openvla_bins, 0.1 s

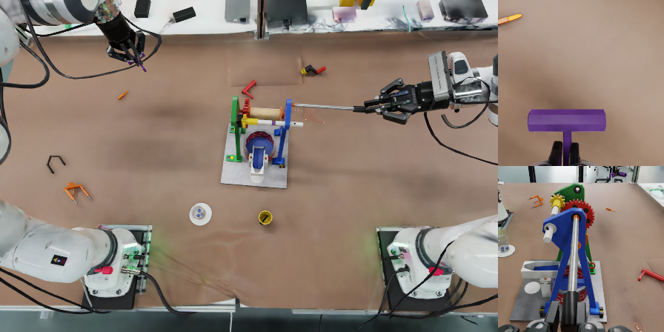R 341 -167 693, -86 8 51, 9 -95 30, 16. L -375 -355 835, 8 34 94, 80 -58 14, 7. Camera 930, -3 -33 -94

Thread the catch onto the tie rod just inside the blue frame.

128 128 128 128 128 128 1 137 131 122 128 129 132 0
